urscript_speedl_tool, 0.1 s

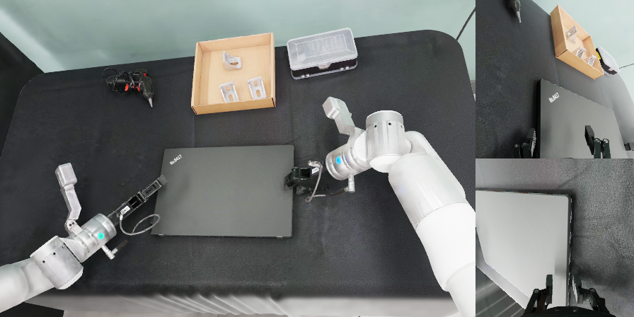R -60 839 340, -65 76 6, 76 65 -6, 27. L -372 822 362, 50 43 75, 70 -71 -6, 69. Camera 873, -19 88 44, 98 21 0

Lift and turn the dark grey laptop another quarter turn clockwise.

speedl(in_tool([0.000, 0.000, 0.000, 0.00, 0.00, 0.00]), a=5) # right
rq_move(157) # right
speedl(in_tool([0.000, 0.000, 0.000, 0.00, 0.00, 0.00]), a=5) # left
rq_move(1) # left
